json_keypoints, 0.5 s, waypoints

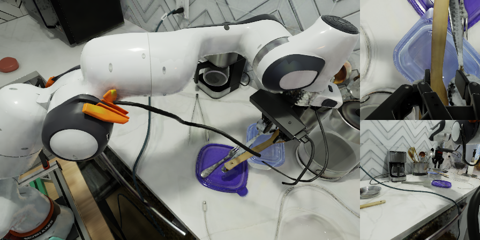R 686 -291 129, 0 0 -100, 12 99 0, 37. Camera 237 -420 654, 38 51 -77, 80 -60 0
{"arm": {"points": [686.4, -291.3, 248.9, 682.6, -319.1, 128.8, 689.3, -262.7, 129.0]}}

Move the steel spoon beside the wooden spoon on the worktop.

{"arm": {"points": [681.7, -293.3, 205.0, 678.2, -321.5, 85.0, 685.1, -264.9, 85.0]}}
